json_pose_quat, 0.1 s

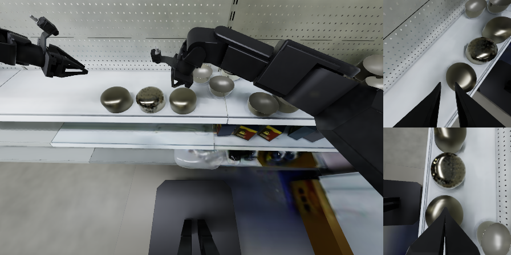R 579 90 122, 12 49 -86, 99 2 15, 0. L 606 419 173, 51 -45 -73, -76 -64 -14, 27. Base. Camera 217 24 428, 49 0 -87, 0 -100 0
{"right": {"position": [0.579, 0.090, 0.122], "rotation": [0.131, -0.661, -0.703, -0.226], "gripper": 0.000}, "left": {"position": [0.606, 0.419, 0.173], "rotation": [0.092, 0.833, -0.416, 0.352], "gripper": 0.027}, "base": [0.000, 0.000, 0.000]}

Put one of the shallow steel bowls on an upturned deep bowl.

{"right": {"position": [0.586, 0.061, 0.119], "rotation": [0.129, -0.667, -0.699, -0.225]}, "left": {"rotation": [0.092, 0.833, -0.416, 0.353], "gripper": 0.028}}
